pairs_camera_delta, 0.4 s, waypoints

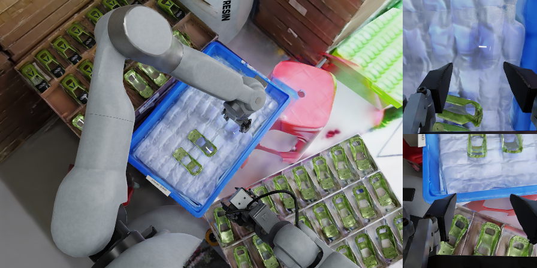R 85 187 1004, -42 -21 88, 71 -69 17, 59. L 111 -30 1142, 0 24 97, 75 64 -16, 57. Camera 1244, 0 -24 -97

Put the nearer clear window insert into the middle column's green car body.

R: position x=+0 y=+0 z=+0 rotation rx=-0.1 ry=-0.1 rz=+0.0 grip=+2 | L: position x=+7 y=+19 z=+55 rotation rx=+0.0 ry=+0.0 rz=+0.2 grip=+1
